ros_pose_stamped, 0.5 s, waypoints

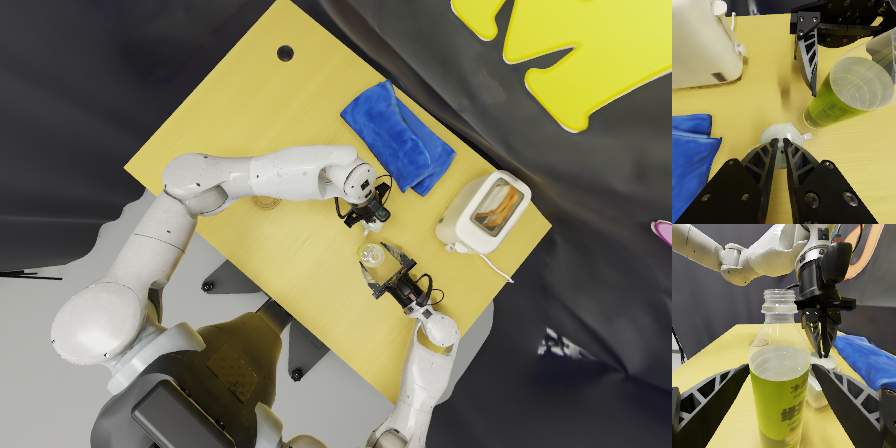R 383 -93 127, 12 98 -15, 99 -12 0, 78. L 470 -29 118, -3 -47 -88, -100 8 0, 7. Camera 351 11 905, 4 4 -100, 66 -75 0
right_pose: {position: {x: 0.3833, y: -0.0933, z: 0.1266}, orientation: {x: -0.568, y: -0.504, z: -0.488, w: 0.431}}
right_gripper: {position: 0.0779}
left_pose: {position: {x: 0.4698, y: -0.0287, z: 0.1181}, orientation: {x: 0.659, y: -0.712, z: 0.165, w: 0.175}}
left_gripper: {position: 0.0068}

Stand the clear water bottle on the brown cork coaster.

right_pose: {position: {x: 0.3829, y: -0.0929, z: 0.1070}, orientation: {x: -0.569, y: -0.504, z: -0.487, w: 0.431}}
right_gripper: {position: 0.0784}
left_pose: {position: {x: 0.4698, y: -0.0288, z: 0.1182}, orientation: {x: 0.659, y: -0.712, z: 0.165, w: 0.175}}
left_gripper: {position: 0.0000}
